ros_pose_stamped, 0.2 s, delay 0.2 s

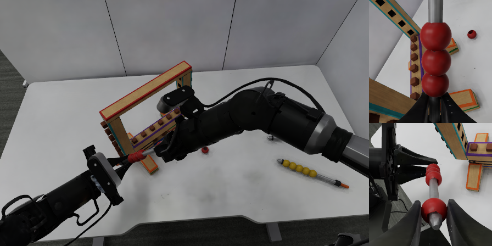R 225 45 264, 12 69 -71, 72 -55 -41, 23. L 241 148 166, 67 -56 -48, -73 -41 -54, 10. Camera -3 8 704, 54 -2 -84, -5 -100 -1
right_pose: {position: {x: 0.2247, y: 0.0453, z: 0.2640}, orientation: {x: -0.858, y: -0.346, z: -0.201, w: 0.322}}
right_gripper: {position: 0.0227}
left_pose: {position: {x: 0.2407, y: 0.1477, z: 0.1658}, orientation: {x: 0.668, y: -0.542, z: 0.509, w: 0.009}}
left_gripper: {position: 0.0098}

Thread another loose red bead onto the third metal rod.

right_pose: {position: {x: 0.2248, y: 0.0454, z: 0.2636}, orientation: {x: -0.857, y: -0.350, z: -0.199, w: 0.322}}
right_gripper: {position: 0.0378}
left_gripper: {position: 0.0000}
